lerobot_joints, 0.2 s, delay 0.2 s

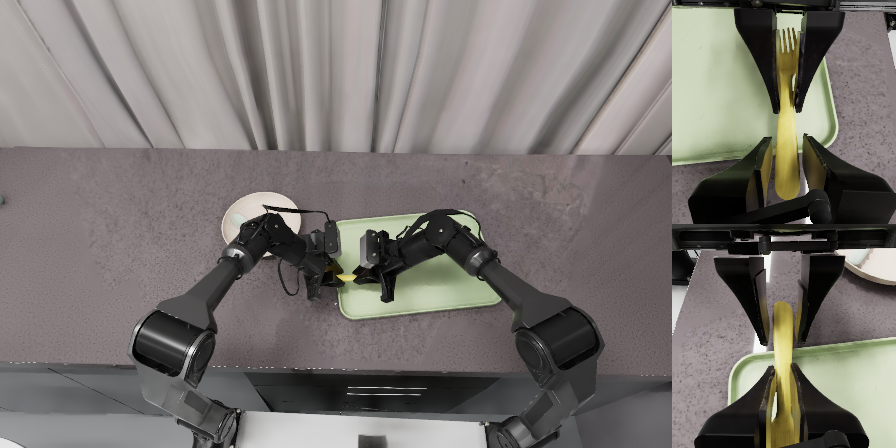R joints 29 99 -75 48 59 -87, 284 16 83, -5 69 -72, 100 5 -2, 12. L joints -18 91 -67 -40 61 85, 280 67 76, 2 -59 -80, -100 -6 2, 25. Camera -125 47 878, 56 3 -83, 5 -100 0
{"right_j1.pos": 29.3, "right_j2.pos": 98.8, "right_j3.pos": -75.3, "right_j4.pos": 48.0, "right_j5.pos": 58.9, "right_j6.pos": -86.7, "right_grip.pos": 12, "left_j1.pos": -18.1, "left_j2.pos": 91.2, "left_j3.pos": -67.1, "left_j4.pos": -40.2, "left_j5.pos": 61.4, "left_j6.pos": 84.7, "left_grip.pos": 25}

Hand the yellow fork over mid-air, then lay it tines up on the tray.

{"right_j1.pos": 28.2, "right_j2.pos": 97.7, "right_j3.pos": -73.8, "right_j4.pos": 48.4, "right_j5.pos": 58.6, "right_j6.pos": -87.4, "right_grip.pos": 8, "left_j1.pos": -16.0, "left_j2.pos": 89.6, "left_j3.pos": -66.3, "left_j4.pos": -40.0, "left_j5.pos": 62.6, "left_j6.pos": 84.8, "left_grip.pos": 36}
